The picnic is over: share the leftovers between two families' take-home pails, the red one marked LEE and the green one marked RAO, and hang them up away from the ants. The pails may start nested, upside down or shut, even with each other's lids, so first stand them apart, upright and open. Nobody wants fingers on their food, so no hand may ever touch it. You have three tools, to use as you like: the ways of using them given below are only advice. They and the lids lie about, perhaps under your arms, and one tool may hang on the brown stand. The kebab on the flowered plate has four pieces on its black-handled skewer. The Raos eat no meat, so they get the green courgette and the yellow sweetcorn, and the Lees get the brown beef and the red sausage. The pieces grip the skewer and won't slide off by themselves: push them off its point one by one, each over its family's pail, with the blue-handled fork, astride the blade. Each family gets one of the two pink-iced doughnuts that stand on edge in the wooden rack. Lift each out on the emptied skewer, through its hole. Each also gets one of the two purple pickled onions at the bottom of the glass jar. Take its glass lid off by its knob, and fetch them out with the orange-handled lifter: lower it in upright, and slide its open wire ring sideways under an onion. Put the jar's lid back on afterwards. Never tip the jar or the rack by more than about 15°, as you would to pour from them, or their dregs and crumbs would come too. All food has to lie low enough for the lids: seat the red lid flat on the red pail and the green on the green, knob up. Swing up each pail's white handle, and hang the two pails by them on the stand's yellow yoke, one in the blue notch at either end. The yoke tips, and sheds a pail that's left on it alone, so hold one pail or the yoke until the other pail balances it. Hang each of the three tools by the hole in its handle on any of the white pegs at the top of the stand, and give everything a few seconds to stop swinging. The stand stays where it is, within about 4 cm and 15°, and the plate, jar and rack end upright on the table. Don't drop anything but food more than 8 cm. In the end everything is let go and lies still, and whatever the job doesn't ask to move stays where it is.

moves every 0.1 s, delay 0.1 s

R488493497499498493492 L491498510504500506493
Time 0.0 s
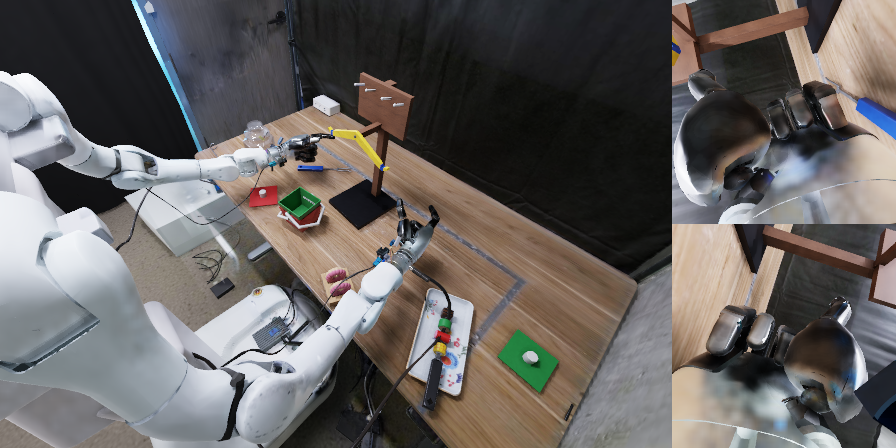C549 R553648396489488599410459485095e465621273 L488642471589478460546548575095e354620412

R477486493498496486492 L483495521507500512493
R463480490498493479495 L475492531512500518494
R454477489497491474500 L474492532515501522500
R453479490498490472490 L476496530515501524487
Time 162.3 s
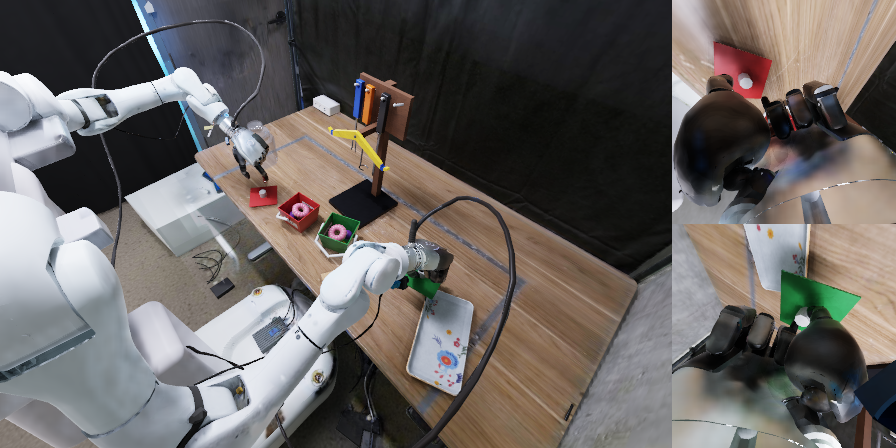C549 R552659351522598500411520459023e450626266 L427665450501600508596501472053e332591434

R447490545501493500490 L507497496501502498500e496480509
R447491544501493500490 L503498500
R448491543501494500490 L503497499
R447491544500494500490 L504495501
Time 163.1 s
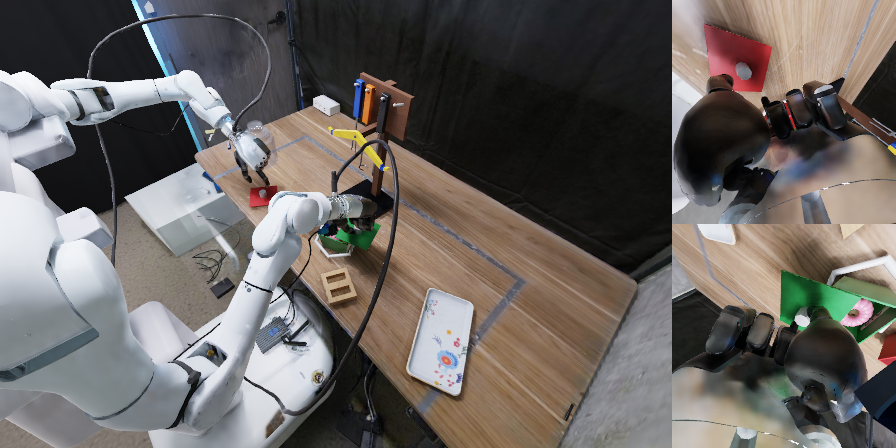C549 R511654384522598502419519445023e440631279 L429665447503600509595500468053e332586436

R474498523501497499490 L501498500
R481506517501498500490
R488509509
R492506506
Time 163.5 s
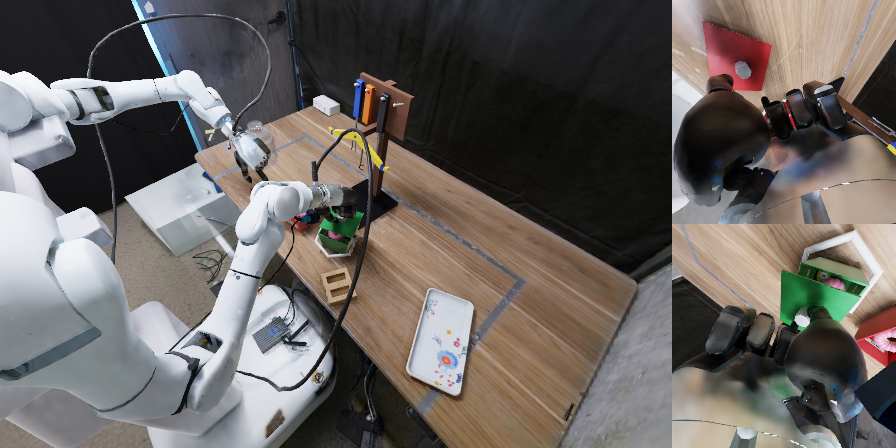C549 R501654393522598504421520442023e437631284 L429665447503600509595500468053e332586436

R497502503
hold
hold
hold
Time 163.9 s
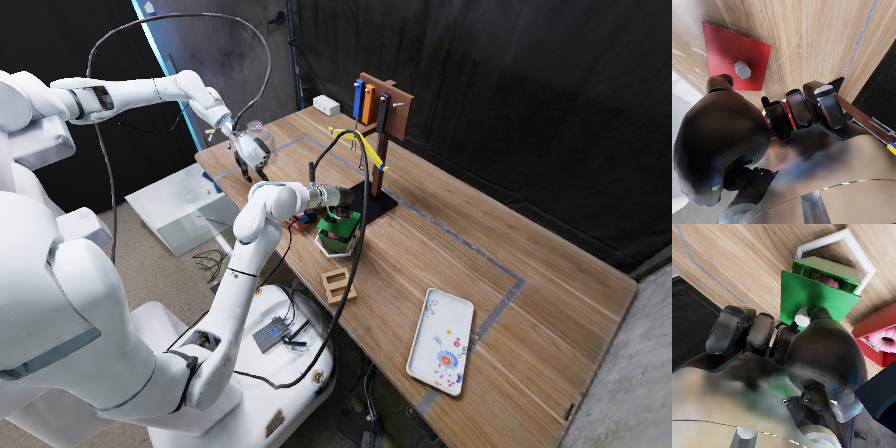C549 R500655394521598504421520442023e436631284 L429664447503600509595500468053e332585436

R499508499498501505490
R498515498496502510490
R501511498497501507490
R503506499
R502508500
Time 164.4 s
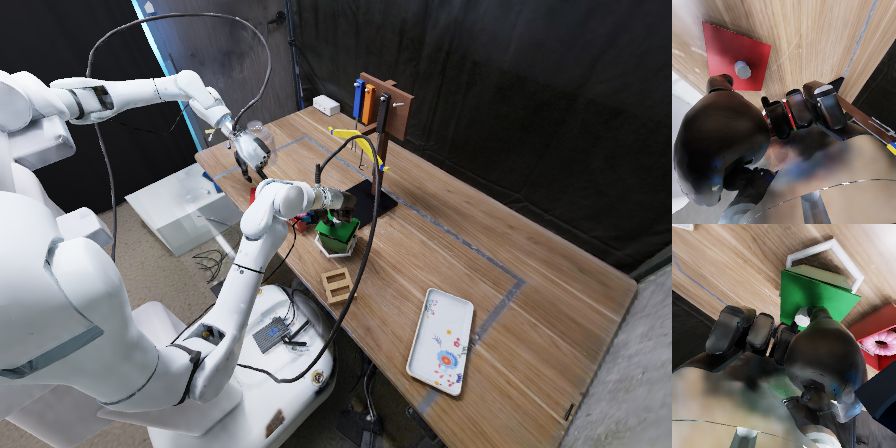C549 R499659393513599500419510443023e437631287 L429664447503600509595500468053e332585436

R501506499
R500503498e495500501
R503501500e496500503
R505501501
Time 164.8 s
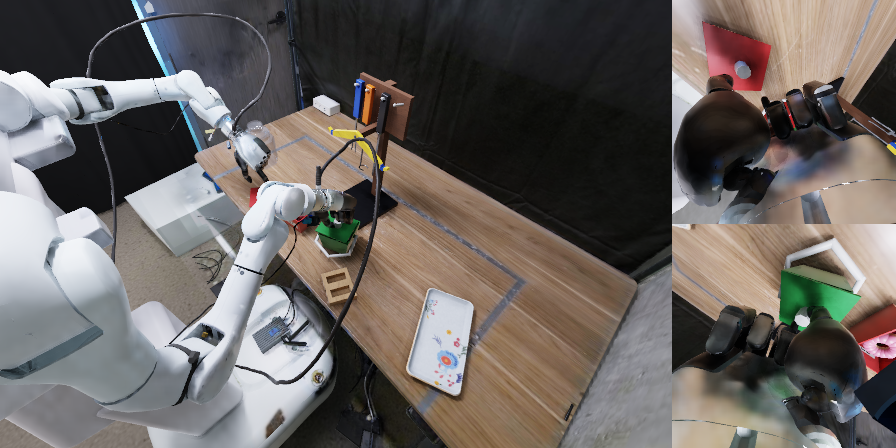C549 R499661394512599500419510442023e436631287 L429664447503600509595500468053e332585436

R507500501
R507500501
R505501500501500498490
R502503500502500495490
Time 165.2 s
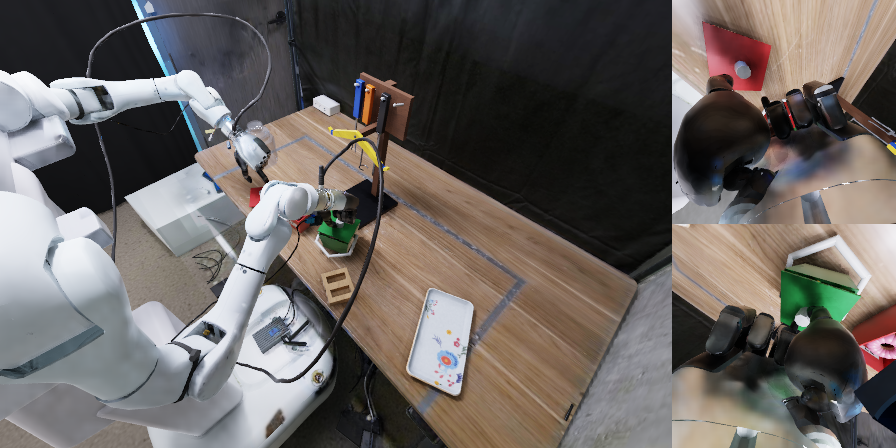C549 R501661394513599501419511442023e436631287 L429664447503600509595500468053e332585436

R500506498502501493490
R496508499502500493490
R496507499501499497490
R497505498
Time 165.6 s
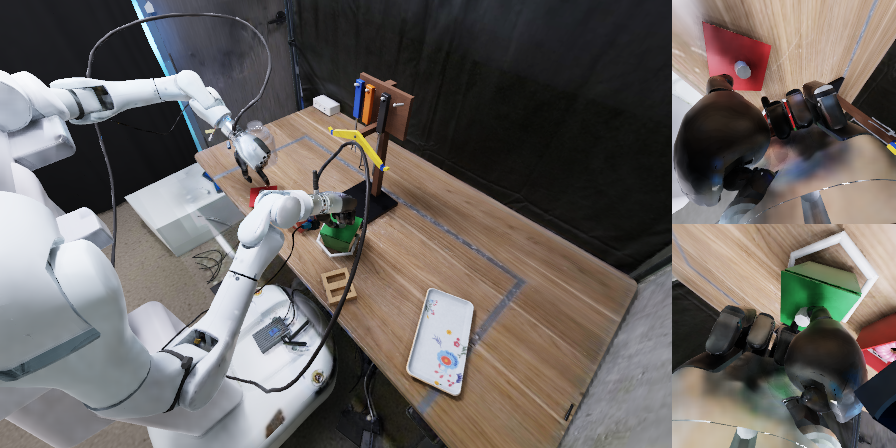C549 R502662394522597504420520444023e434632284 L429664447503600509595500468053e332585436

hold
hold
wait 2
L501512501
L501522501
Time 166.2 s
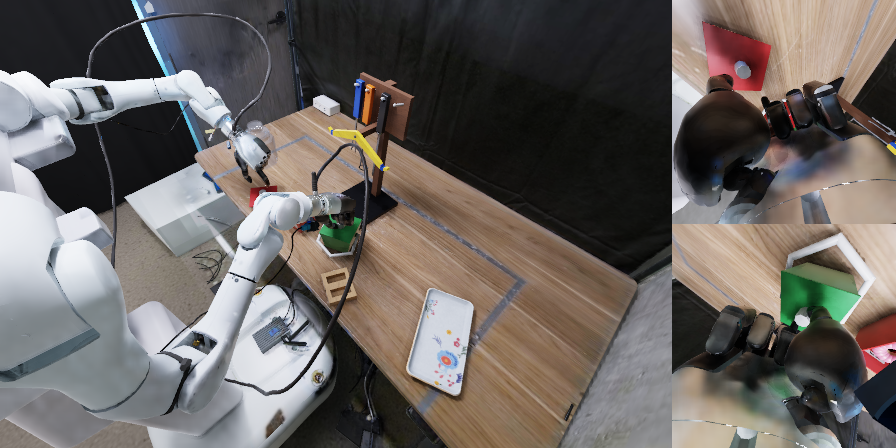C549 R501662394522597504420520443023e433632284 L429665447503600509595500468053e332586436

L500519499
L500516499
L501515501
L501515500e506501502
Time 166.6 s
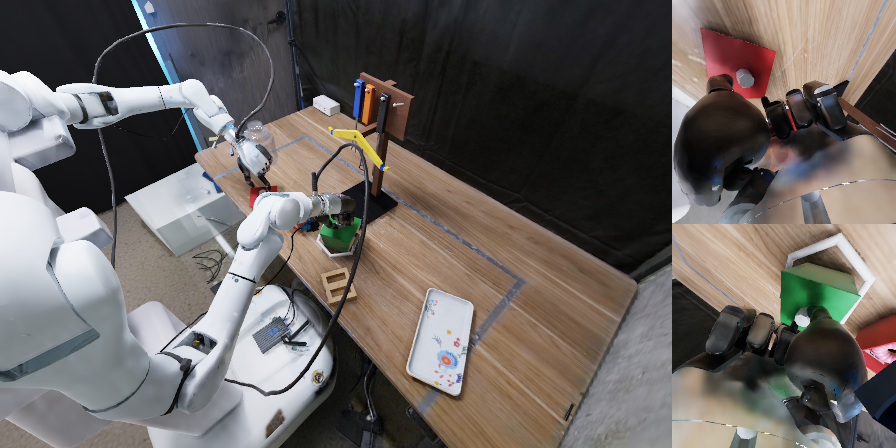C549 R501662394522597504420520443023e433632283 L429672447503600509595500468053e333589435

L501512500e505498503
L498510501
L498509500
L500508501
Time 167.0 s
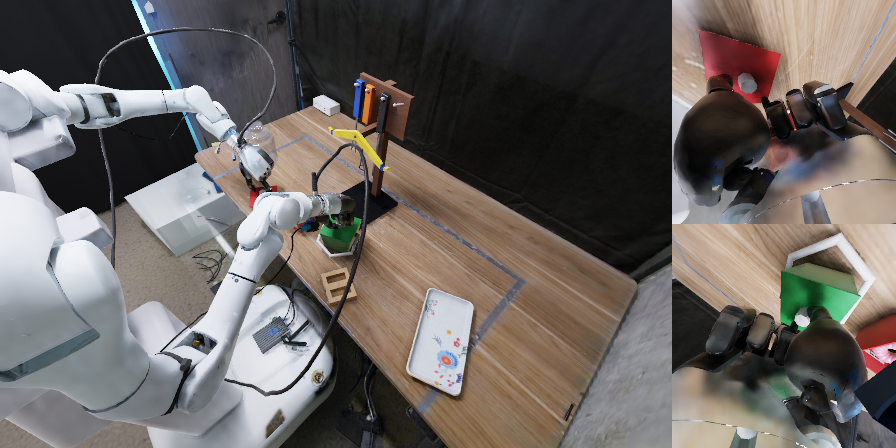C549 R501662394522597504420520443023e433632283 L430676447503600509595500468053e334589436

L501508500
L500508500
L500506500
L500503500499500500460
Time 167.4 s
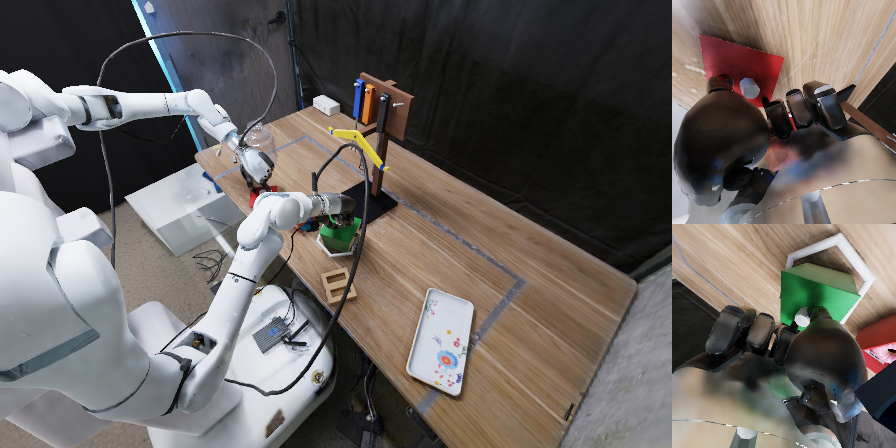C549 R501662394522597504420520443023e433632283 L430679448503600509595500468053e335590435

L501501500499500500460
L500501500500500501478
L500502499500500501482
L500501500500500500482
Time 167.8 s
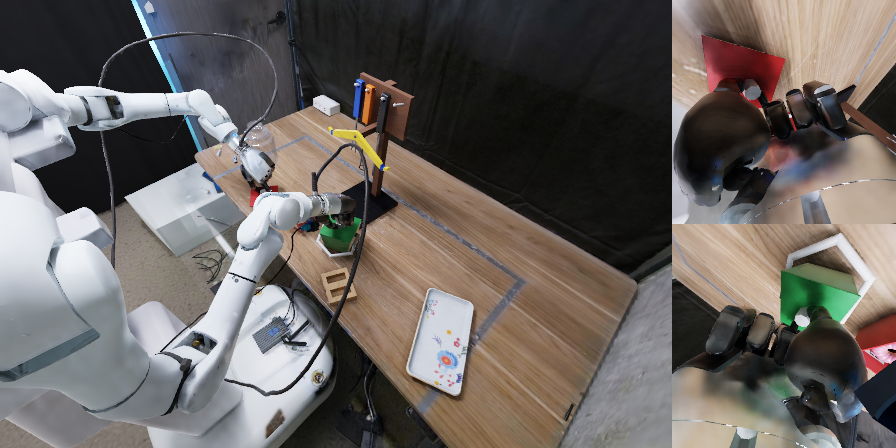C549 R501663394522597504420520443023e433632283 L430679448503600508595500468022e336590436

L499501500500500500482
hold
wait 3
R500499500500500500514 L500493500
R500499500500500500507 L500486500
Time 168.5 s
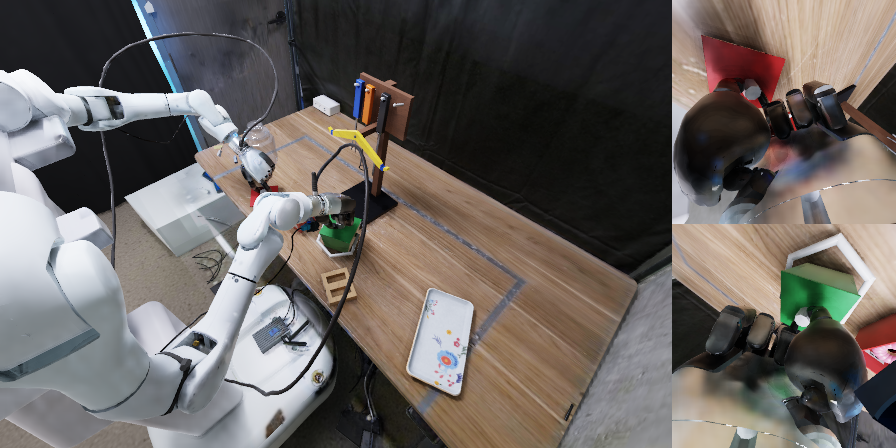C549 R501663394522598504420520443023e433632283 L430679448503600508595500468022e336590436

R500498500500500500513 L500473501
R500496502500500499510 L502465502
R500485501501500499511 L510465496501496499490
R498475501501500500507 L518469489501492499490
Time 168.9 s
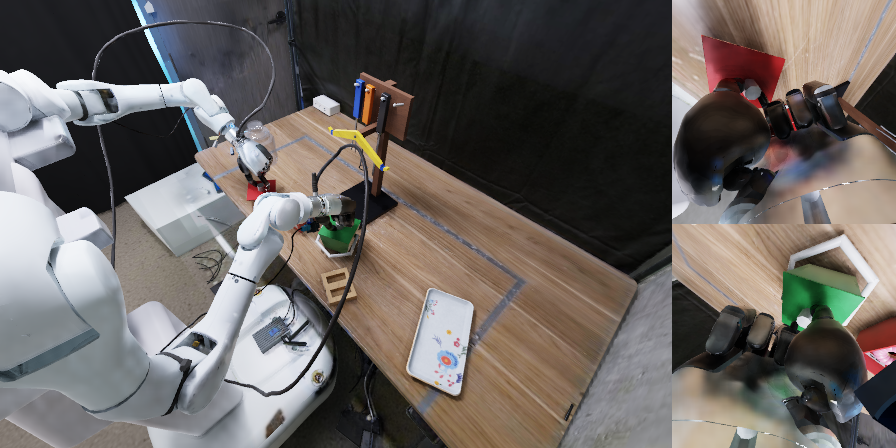C549 R501663393522598503420519443034e433632283 L430669447502600507595500470022e333586436

R502469494503498498505 L522472483501490500490
R507467488504497495500 L524472481501488500490
R512475473505496492500 L529473477501486499490
R512480465507493490500 L532474473501484499490
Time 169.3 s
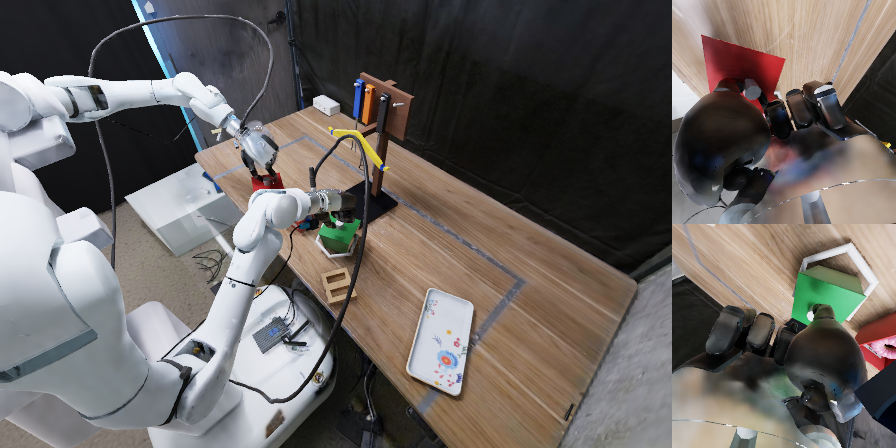C549 R502653389525597506423524441039e434631277 L439658441501600508599500487022e329585435

R508490460507492489493 L532478471501484499490e501524489
R504495461507492488493 L533481470500485499490e508533488
R497503468507492488492 L533485471499485498490
R493508473506492489494 L533488473500486498490
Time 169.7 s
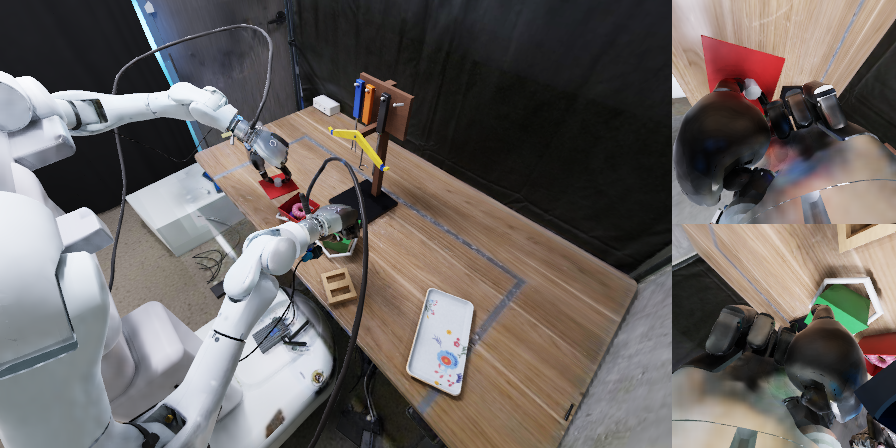C549 R505651373541589521438544435032e431623250 L453650430498600509599500515022e331595430

R488513480506492490500 L531494471500486499490
R486517485506492489500 L531498470499486499490
R476525493507492488494 L525509474499490499490
R468533498507491488494 L519518479499493499490
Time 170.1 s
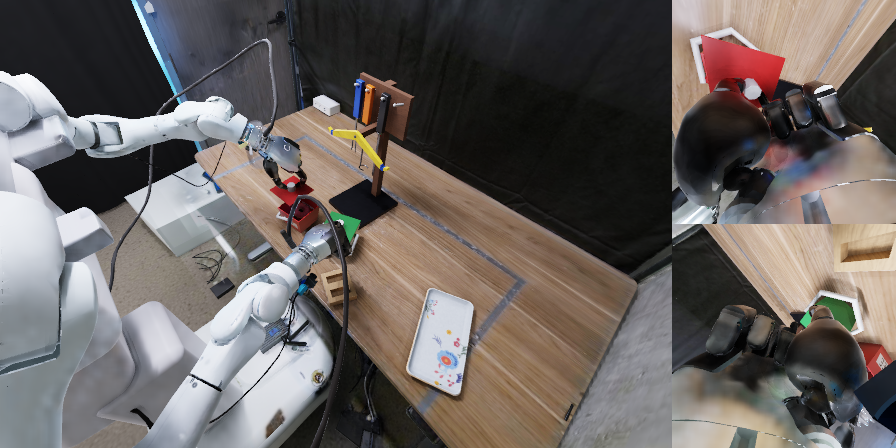C549 R500656367551579533453558434027e425617238 L463650422497600509594500533022e339606425

R462538508506492491500 L509514488499496500490
R464539514505493492500 L503505494
R482529518503496495500
R501520516 L502498501
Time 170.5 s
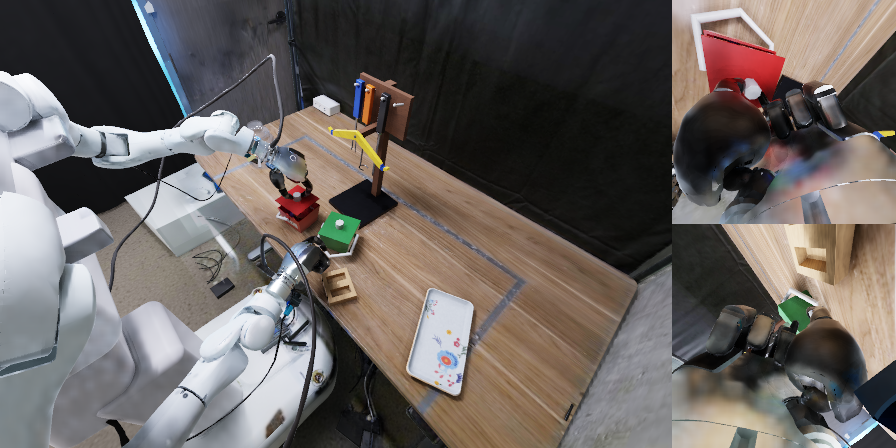C549 R487671369557569544468568434023e419617239 L467655418497600508593500538022e343611422

R510507514502499499500 L502498501
R507503511 L502498501
R503500507 L501498500
R501496506
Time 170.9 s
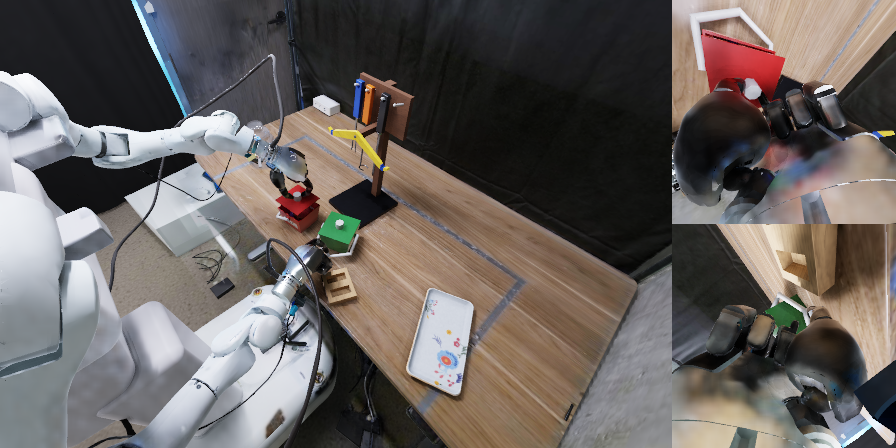C549 R489677373557569545470568434023e420620244 L467655418497600508593500538022e343611422

R500494505
R500494505
R500495505
R500495505
R500496503
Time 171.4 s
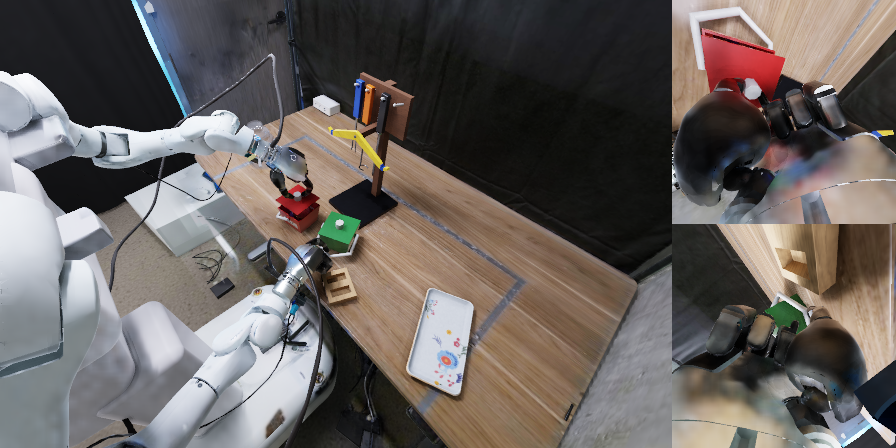C549 R489677373557569545470569434023e421621245 L467655418497600508593500538022e343611422

R500497502
R500498501
hold
hold
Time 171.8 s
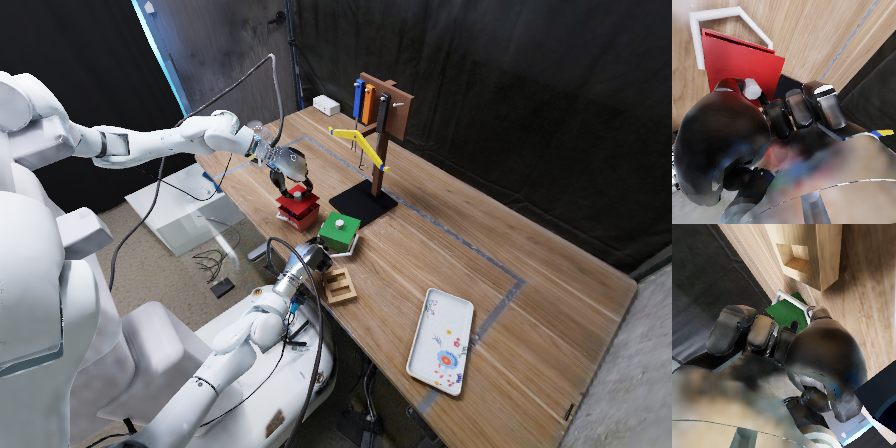C549 R489676374557568546470569434023e421621245 L467655418497600508593500538022e344611422

hold
L498509500500500505490
L496515500500500509490
L497513500500500507490
L499510500
L500511500
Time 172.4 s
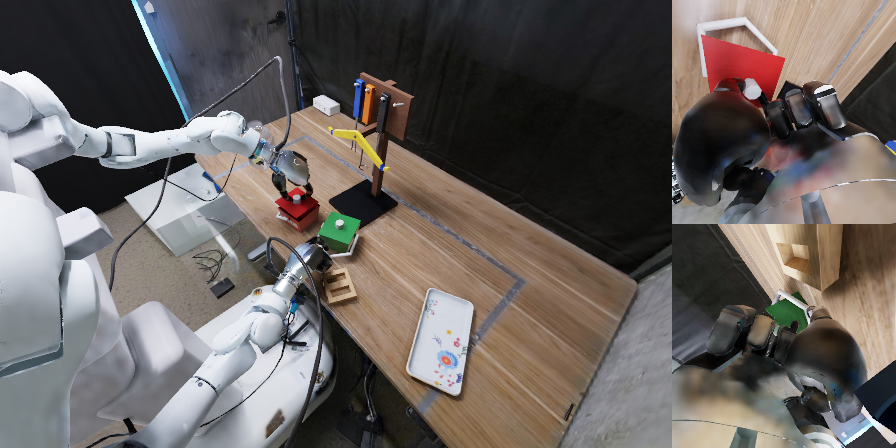C549 R489676374557568546470569434023e421621245 L466658418489599508592507538022e347612422

L500508500
L499504499
L502501499
L504501500
